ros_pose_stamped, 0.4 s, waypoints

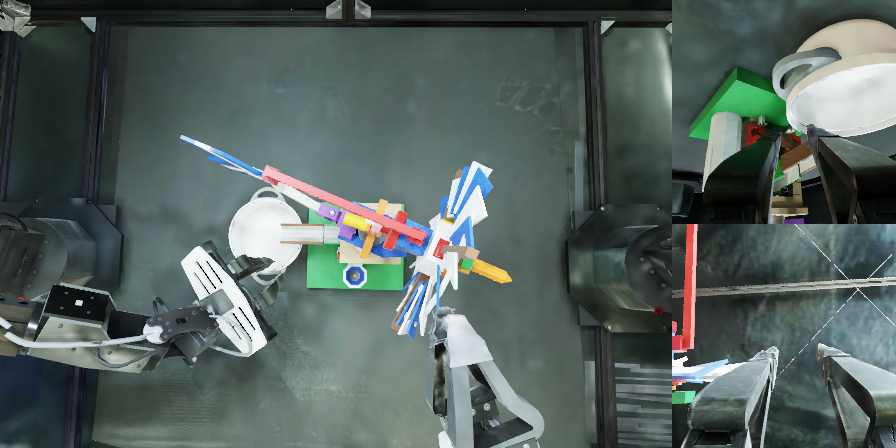R -40 -78 408, 93 37 4, -3 -3 100, 26. L -12 100 89, 32 -39 -86, 79 61 2, 18. Camera 2 -4 694, 9 2 -100, 1 -100 -2
right_pose: {position: {x: -0.0403, y: -0.0784, z: 0.4077}, orientation: {x: 0.395, y: 0.570, z: 0.601, w: 0.398}}
right_gripper: {position: 0.0261}
left_pose: {position: {x: -0.0123, y: 0.0996, z: 0.0891}, orientation: {x: 0.428, y: 0.865, z: -0.107, w: 0.238}}
left_gripper: {position: 0.0175}

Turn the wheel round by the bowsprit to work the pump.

right_pose: {position: {x: -0.0562, y: -0.1776, z: 0.3372}, orientation: {x: 0.222, y: 0.655, z: 0.679, w: 0.248}}
right_gripper: {position: 0.0265}
left_pose: {position: {x: -0.0122, y: 0.0997, z: 0.0891}, orientation: {x: 0.428, y: 0.865, z: -0.107, w: 0.238}}
left_gripper: {position: 0.0183}
